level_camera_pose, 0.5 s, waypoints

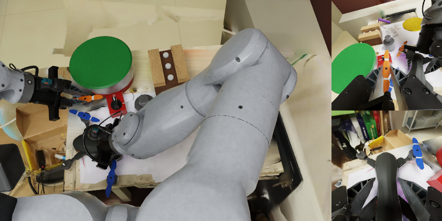R -257 853 301, -61 77 18, 28 0 96, 56. L -285 749 406, 61 76 22, 11 20 -97, 18. Camera 876, -6 90 43, 100 7 0
R436713325439577518528500596056 L429687351561576522511520403018

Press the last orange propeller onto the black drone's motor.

R436713325439577518528500596041 L412696325566571523515518403005
